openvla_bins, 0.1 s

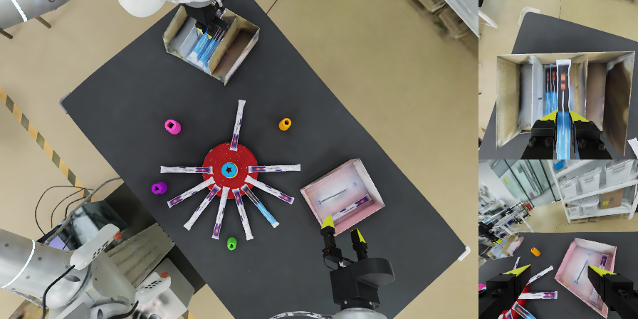R 243 164 636, 9 -73 68, 83 43 35, 85. L -91 -364 767, 0 6 100, 86 52 -3, 16. Camera 845, 0 -5 -100

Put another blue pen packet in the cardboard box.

128 128 128 128 128 128 255 127 126 129 128 128 128 0
